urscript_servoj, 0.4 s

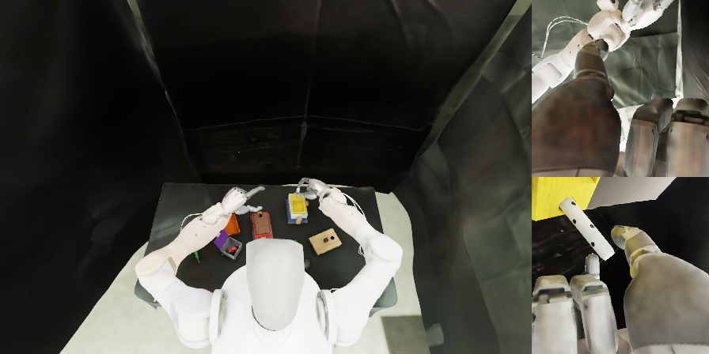R joints 77 -45 -3 70 -63 -5 -1, 605 -148 153, 16 69 -71, -97 23 0, 31, tips -47 -77 199, -43 -115 198, -22 -78 97, -3 -80 91, 16 -85 80. L joints 57 -47 20 87 -99 -41 27, 497 43 270, 34 -87 -36, 56 -12 82, 81, tips -56 52 198, -55 148 198, -25 78 97, -3 80 93, 15 86 83. Camera -113 10 1352, 56 0 -83, 0 -100 -1
servoj([1.3502, -0.7863, -0.0567, 1.2137, -1.1027, -0.0792, -0.0205]) # right
rq_move(172) # right
set_thumb([-0.047, -0.077, 0.199]) # right
set_index([-0.043, -0.115, 0.198]) # right
set_middle([-0.022, -0.078, 0.097]) # right
set_ring([-0.003, -0.080, 0.091]) # right
set_little([0.016, -0.085, 0.080]) # right
servoj([0.9903, -0.8155, 0.3504, 1.5223, -1.7282, -0.7116, 0.4710]) # left
rq_move(44) # left
set_thumb([-0.056, 0.052, 0.198]) # left
set_index([-0.055, 0.148, 0.198]) # left
set_middle([-0.025, 0.078, 0.097]) # left
set_ring([-0.003, 0.080, 0.093]) # left
set_little([0.015, 0.086, 0.083]) # left

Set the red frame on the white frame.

servoj([1.3953, -0.8214, -0.0410, 1.2758, -1.0913, -0.0458, -0.0670]) # right
rq_move(167) # right
set_index([-0.043, -0.114, 0.198]) # right
rq_move(39) # left
set_thumb([-0.056, 0.053, 0.198]) # left
set_index([-0.055, 0.147, 0.198]) # left
